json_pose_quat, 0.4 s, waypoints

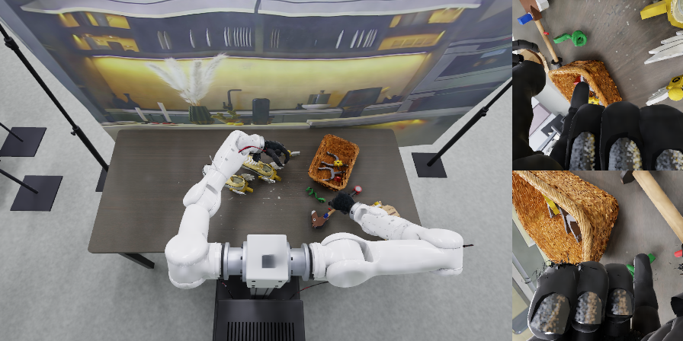R 333 -379 82, 11 -15 -98, -78 -63 1, 37, tips -4 -134 204, 0 -176 198, 2 -128 109, 15 -127 98, 24 -125 89. L 493 -101 194, -73 -50 -47, 68 -56 -48, 34, tips -18 138 192, -9 175 188, -18 123 105, -6 123 92, 0 126 80. Camera -151 42 1347, 47 -2 -88, 0 -100 2
{"right": {"position": [0.333, -0.379, 0.082], "rotation": [0.044, 0.899, -0.428, 0.082], "gripper": 0.037, "thumb": [-0.004, -0.134, 0.204], "index": [0.000, -0.176, 0.198], "middle": [0.002, -0.128, 0.109], "ring": [0.015, -0.127, 0.098], "little": [0.024, -0.125, 0.089]}, "left": {"position": [0.493, -0.101, 0.194], "rotation": [0.006, 0.715, 0.471, -0.517], "gripper": 0.034, "thumb": [-0.018, 0.138, 0.192], "index": [-0.009, 0.175, 0.188], "middle": [-0.018, 0.123, 0.105], "ring": [-0.006, 0.123, 0.092], "little": [0.000, 0.126, 0.080]}}

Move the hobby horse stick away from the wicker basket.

{"right": {"position": [0.338, -0.370, 0.052], "rotation": [0.039, 0.900, -0.426, 0.085], "gripper": 0.038}, "left": {"position": [0.493, -0.101, 0.195], "rotation": [0.007, 0.715, 0.472, -0.516], "gripper": 0.037}}
